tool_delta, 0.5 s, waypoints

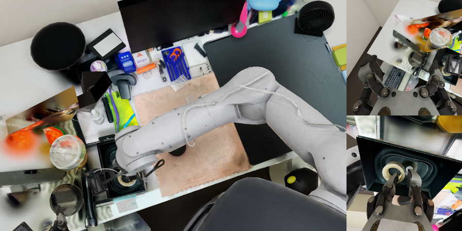R -148 1106 112, -24 97 -11, -44 -1 90, 23. L -335 931 -43, -57 57 59, 73 2 68, 121. Camera 1162, 0 97 25, 100 0 0

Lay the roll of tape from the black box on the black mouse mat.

R500498507500500500485
